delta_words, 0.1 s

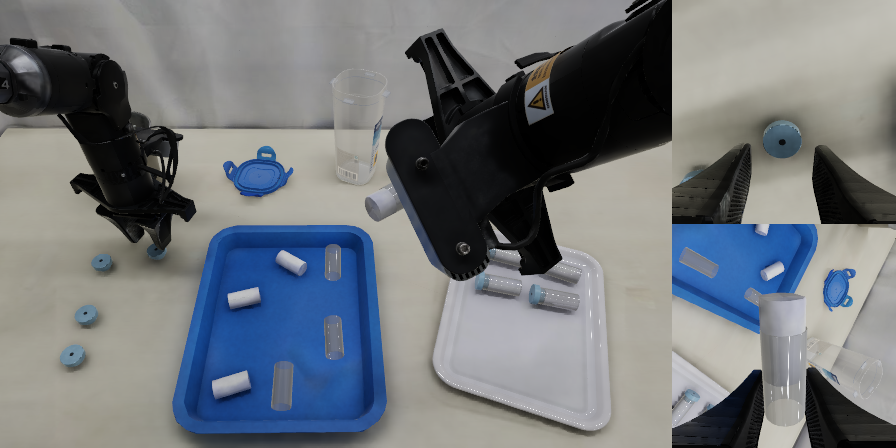R 70 236 266, -35 79 51, -46 -62 64, 22. L -249 460 410, 0 100 -3, 95 -1 -31, 35. Camera 506, 0 73 68, 100 -1 0

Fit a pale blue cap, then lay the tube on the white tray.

R right 0 tipaway 0 close 22 L down 14 tipaway 1 open 1
